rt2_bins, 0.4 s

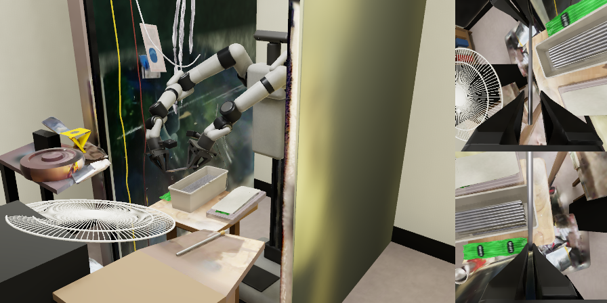R 518 -124 146, 0 44 -90, 100 -1 0, 7. L 514 28 202, 35 -35 -87, -88 19 -44, 28. Camera 1645 1198 853, -71 -62 -34, -66 75 0

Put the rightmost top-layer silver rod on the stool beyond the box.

0 128 128 128 128 128 128 255 128 128 128 128 128 128 176
